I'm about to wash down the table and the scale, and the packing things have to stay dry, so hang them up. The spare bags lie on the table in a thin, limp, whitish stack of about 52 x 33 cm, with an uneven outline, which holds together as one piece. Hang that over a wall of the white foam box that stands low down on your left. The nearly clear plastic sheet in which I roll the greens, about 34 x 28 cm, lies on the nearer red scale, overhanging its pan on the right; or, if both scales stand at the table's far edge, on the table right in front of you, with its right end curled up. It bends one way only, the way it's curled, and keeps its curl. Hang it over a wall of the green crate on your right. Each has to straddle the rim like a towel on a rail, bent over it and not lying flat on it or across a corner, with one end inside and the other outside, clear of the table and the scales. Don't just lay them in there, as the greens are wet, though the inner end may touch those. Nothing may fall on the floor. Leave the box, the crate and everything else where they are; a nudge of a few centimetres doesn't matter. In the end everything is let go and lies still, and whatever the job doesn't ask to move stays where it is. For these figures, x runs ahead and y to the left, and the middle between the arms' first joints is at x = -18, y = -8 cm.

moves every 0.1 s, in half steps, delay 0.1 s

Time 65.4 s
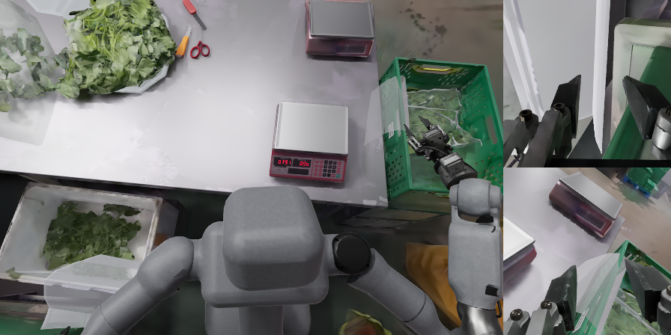C571 R629691357489540591575443534045e628681199 L326801189482586547486545412036e391672193

L615482516503504495490
L622486521505504495493
L621498523503504495489
L617506526501504496491
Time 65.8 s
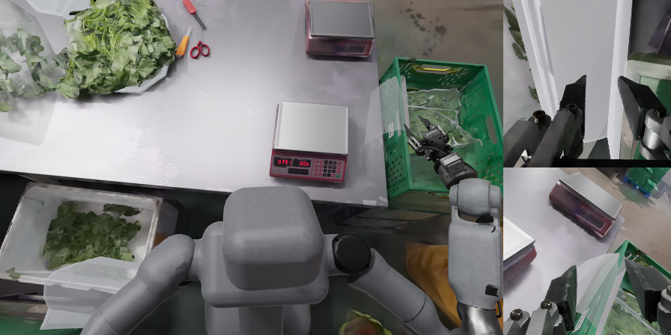C571 R629691357489540591575443534045e628681199 L346797192484586549483547413026e396659192

L612520534500504498486
L608532537498502498490
L607544543495502497489
L601550544496502499493
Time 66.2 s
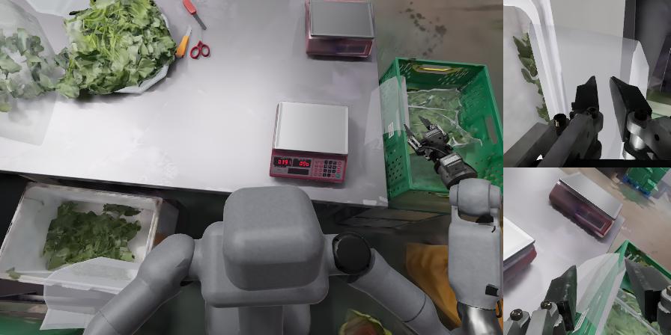C571 R629691357489540591575443534045e628681199 L367802198486587548481545413012e400654190

L584542538496502499489
L567534533498500498493
L535518519
L516506510
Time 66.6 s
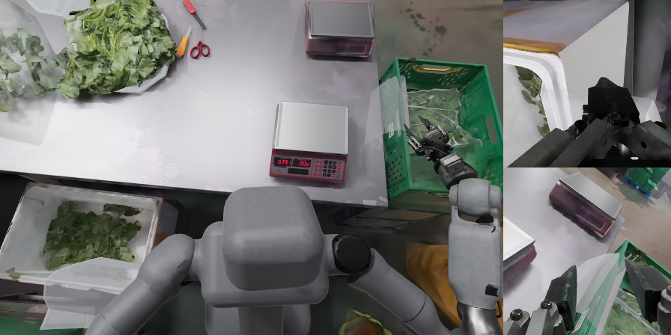C571 R629691357489540591575443534045e628681199 L381810204487588545480543412000e401655189

hold
hold
L499520508
L499538518
L498550531
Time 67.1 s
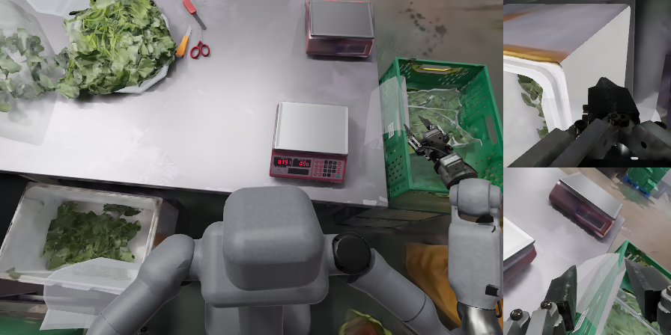C571 R629691357489540591575443534045e628681199 L382812205487588545480542412000e401657188

L498554531
L498540531
L500526530
L502512530
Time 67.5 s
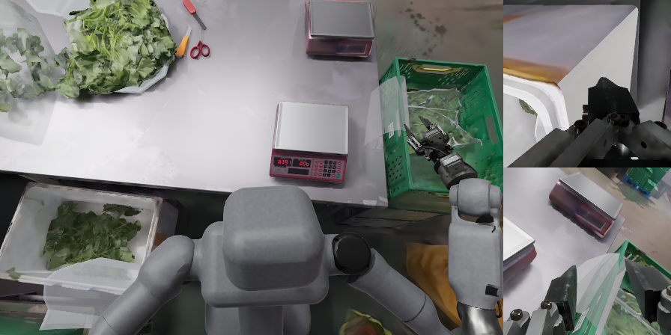C571 R629691357489540591575443534045e628681199 L382821211487588545480542412000e399665187

L505504534
L503500536
L503498534
L503498532
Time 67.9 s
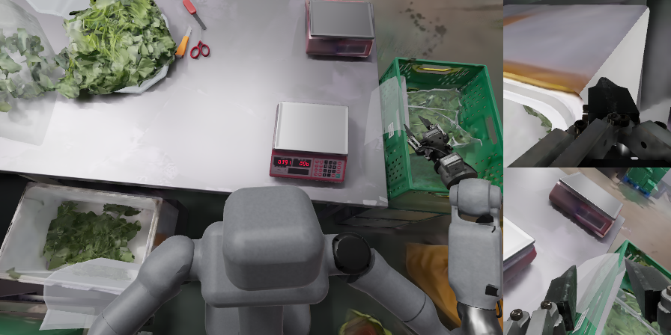C571 R629691357489540591575443534045e628681199 L383822217487588546480543412000e397666188

L503498532
L504498542
L504498544
L504498542
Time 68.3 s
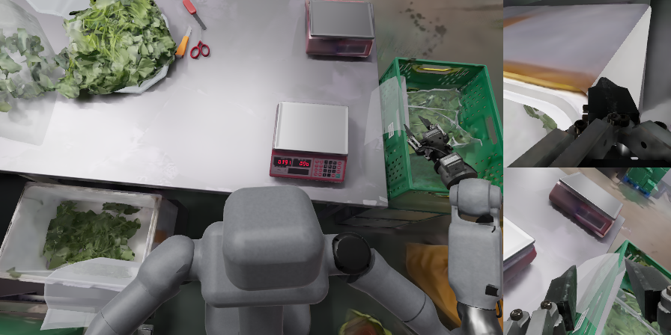C571 R629691357489540591575443534045e628681199 L383822222487588545481542411000e396665190

L504498540
L504498542
L504498542
L504496542
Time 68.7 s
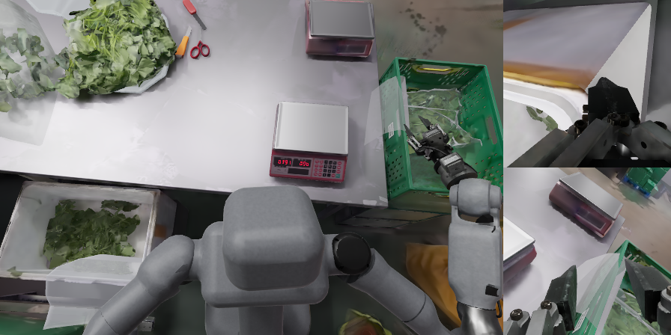C571 R629691357489540591575443534045e628681199 L383823229487588545481542411000e395665191

L504496540
L502498528
L502498516
L501498508
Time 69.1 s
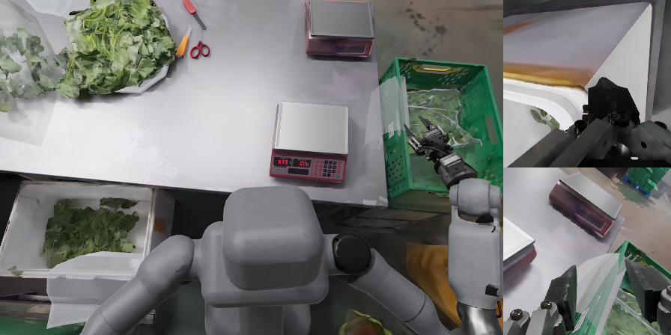C571 R629691357489540591575443534045e628681199 L384822234487588545480542411000e393665192

L501498506
L501498506
L501498506
L501498506
L501500504
L498500502
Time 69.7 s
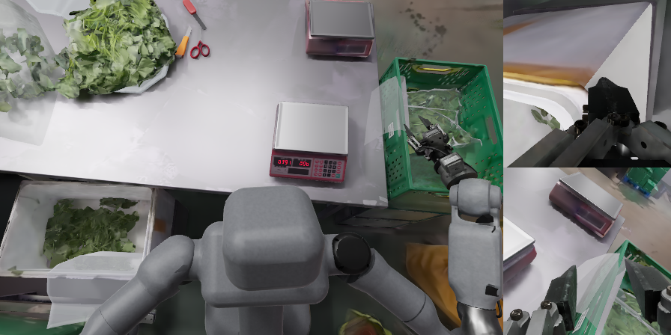C571 R629691357489540591575443534045e628681199 L384822234487588545480542412000e394665192

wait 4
L510494484
L522486469
L526476456498500498514
L523470450496500499506
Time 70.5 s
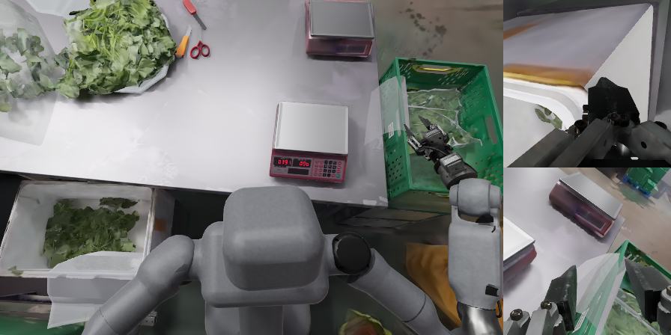C571 R629691357489540591575443534045e628681199 L386820233487587547480544412000e395663191

L510444454498500500511
L498420458498498500507
L487406453496498499518
L482404456496498499514
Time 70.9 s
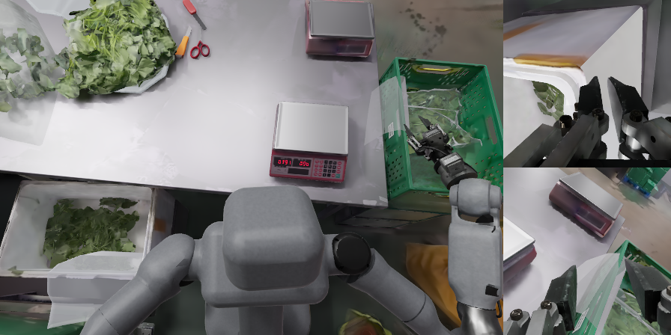C571 R629691357489540591575443534045e628681199 L387808226487587547480544412012e399652193

L468412448492498499521
L457422443490496499515
L440436436486494498521
L429446427484492498515e497454547
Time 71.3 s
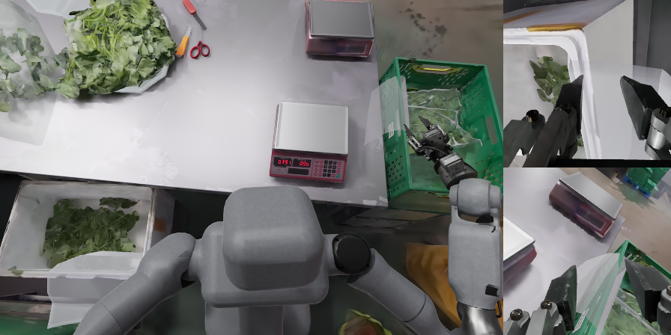C571 R629691357489540591575443534045e628681199 L380791217488589543483541411035e404636199

L421452427484492498521
L420456423481492497514
L416456423482492499520
L414456425482492499514
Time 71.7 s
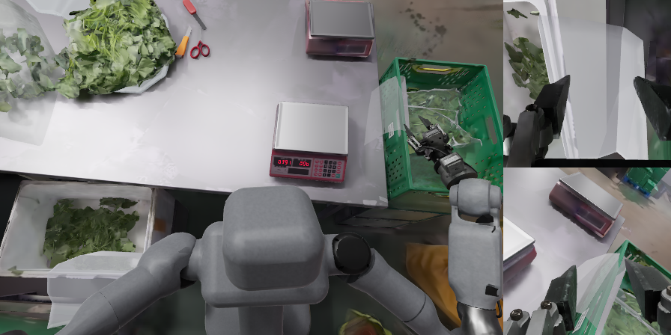C571 R629691357489540591575443534045e628681199 L366782205488593534489533406057e402630207

L432464437484494498515
L446472449488496500509
L473484469494498499505
L490492483
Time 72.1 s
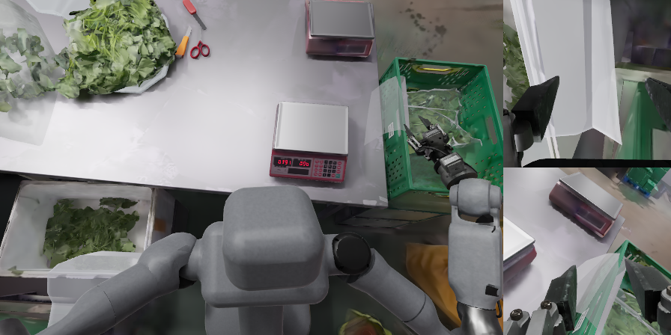C571 R629691357489540591575443534045e628681199 L354776196488596526493525404073e400628211

L499498490
L501498490
L501498490
L503498492
L503498492
L501498494
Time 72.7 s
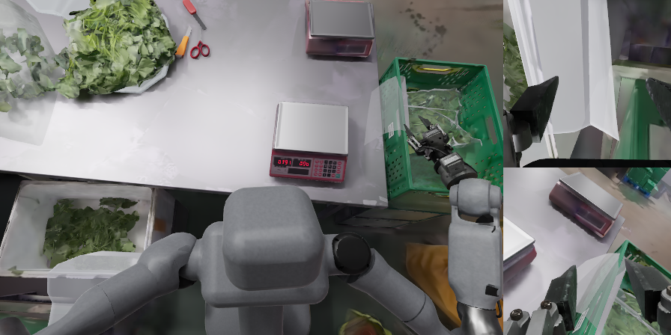C571 R629691357489540591575443534045e628681199 L353775195488596525493525403073e400628212

L501500496
hold
hold
hold
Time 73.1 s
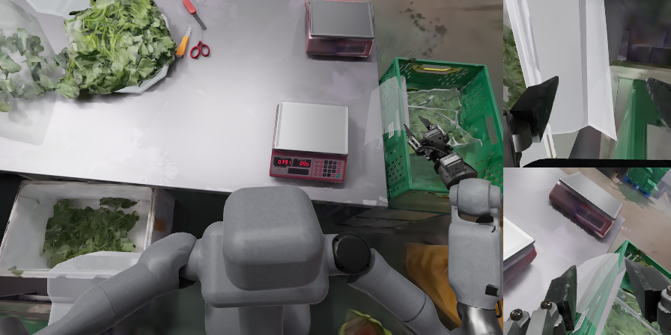C571 R629691357489540591575443534045e628681199 L353775194488596525493524403073e400629212

hold
L481518507496498501487
L463538511494498503487
L447556526496500503470
L437562527494500503477
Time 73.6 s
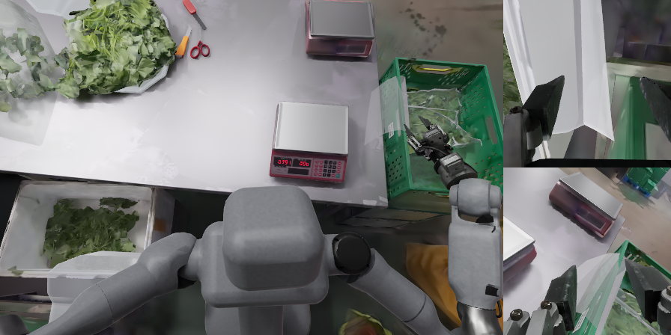C571 R629691357489540591575443534045e628681199 L349780195487597521495521402061e397632212

L431564528494500503464
L431564528494500503475
L437564523494498503469
L440564521494500503480
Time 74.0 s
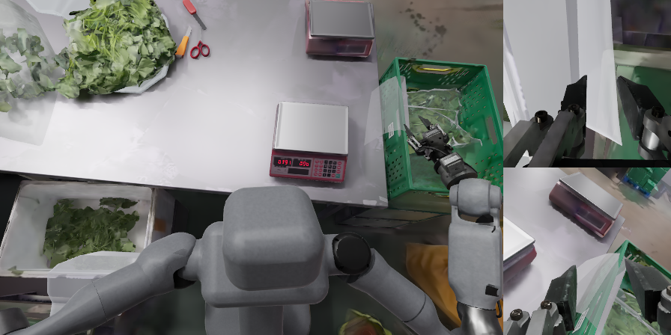C571 R629691357489540591575443534045e628681199 L336793199485598516495516401022e388642214

L459558508496500503481
L472548500498500502491
L482544490e476544514
L484546490e476546514
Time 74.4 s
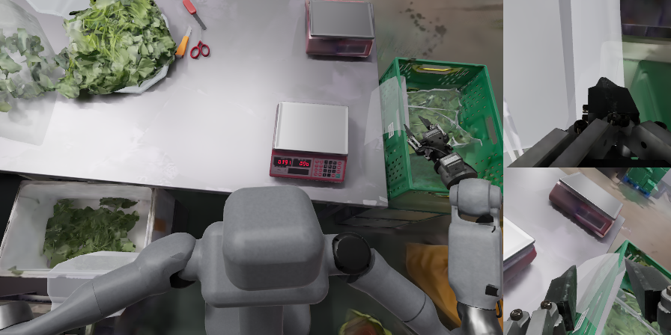C571 R629691357489540591575443534045e628681199 L329804200484598514495513401000e382653215

L492546489
L492544487
L494544487
L495544480
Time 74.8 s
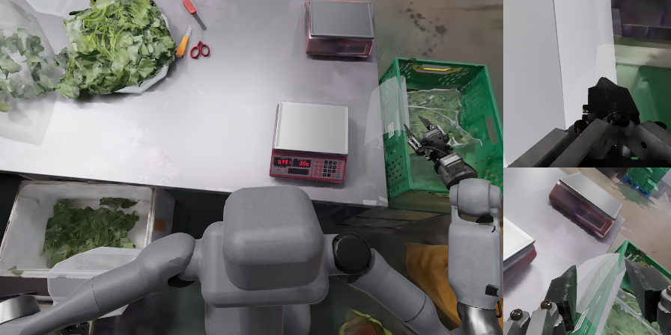C571 R629691357489540591575443534045e628681199 L328813199484598515495514401000e378662216

L495542479
L497542478
L498538484
L498534484
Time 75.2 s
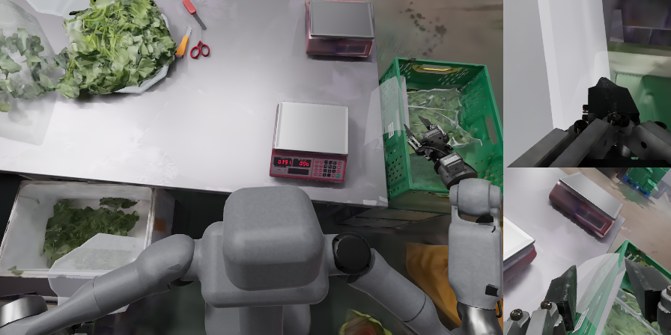C571 R629691357489540591575443534045e628681199 L327822198484597516495515401000e376670215

L498530488
L499530490
L499532494
L499532496
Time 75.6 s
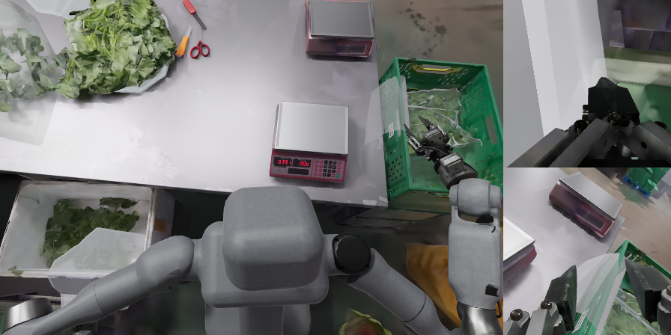C571 R629691357489540591575443534045e628681199 L327828199484597515495515401000e376675214

L499518496
L499506496
L499500496
hold
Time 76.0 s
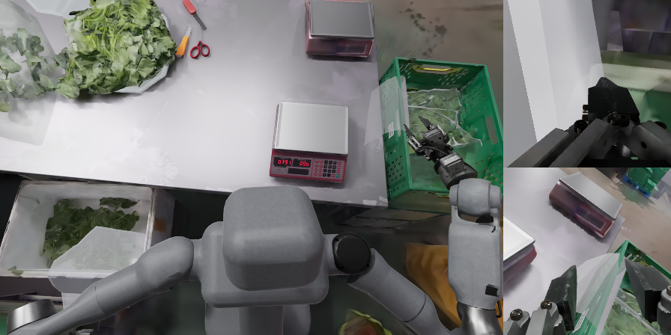C571 R629691357489540591575443534045e628681199 L327831199484598514495514401000e376678213

hold
hold
L499484494
L501466490
L501456490
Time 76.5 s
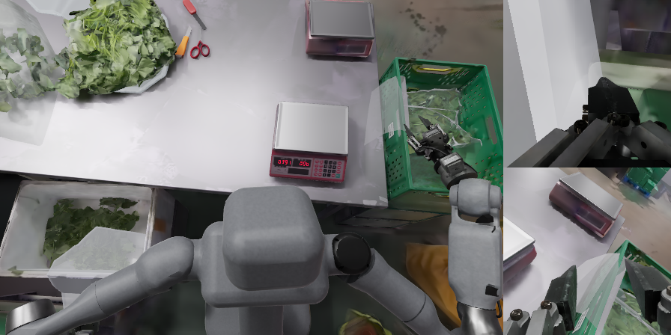C571 R629691357489540591575443534045e628681199 L327829197484598514495513401000e376676214

L502456498
L501456504
L503454504
L504444512
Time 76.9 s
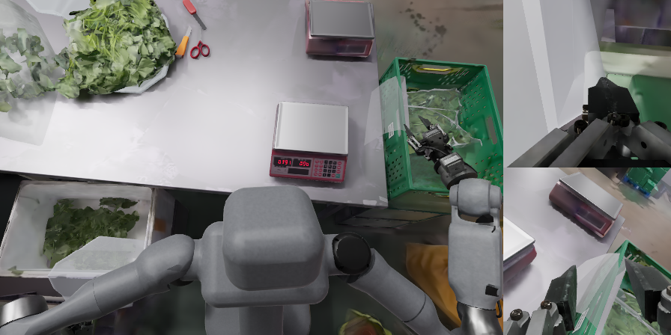C571 R629691357489540591575443534045e628681199 L327820196484598513495513401000e376668216

L505434518
L506432525
L508436529
L510448539498500500514
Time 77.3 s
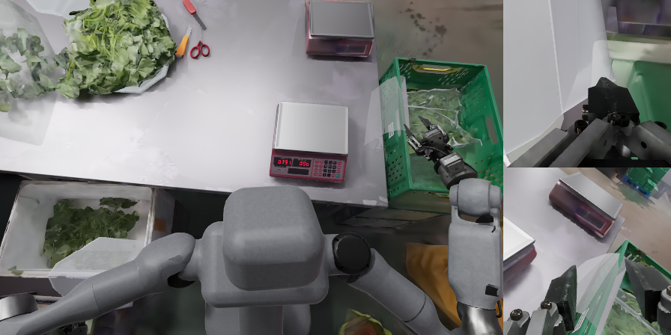C571 R629691357489540591575443534045e628681199 L327807198483598513495513401000e379657218

L511458547498500500506
L513474565498500500519
L512484569496500501515
L514500583498500500531
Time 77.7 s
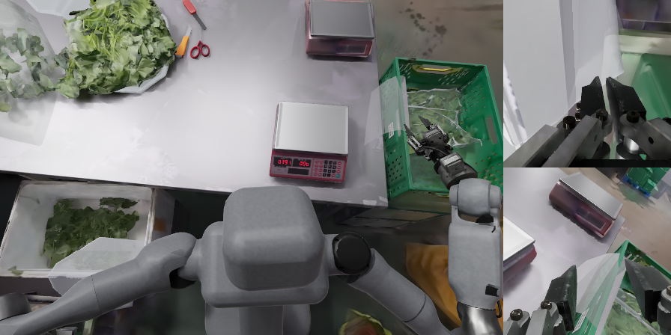C571 R629691357489540591575443534045e628681199 L329800205482598509496509400012e382647219

L515506587496500501523
L517512590494500501533
L515512593496500501523
L517512592496500501533e490498528
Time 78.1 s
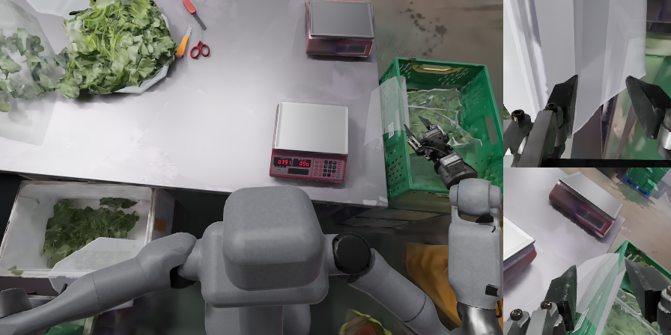C571 R629691357489540591575443534045e628681199 L331800220481598504497504400047e383644222

L515512591494500501523e486502530
L516512581494502499527
L512510571498500500517
L508506541500500500511
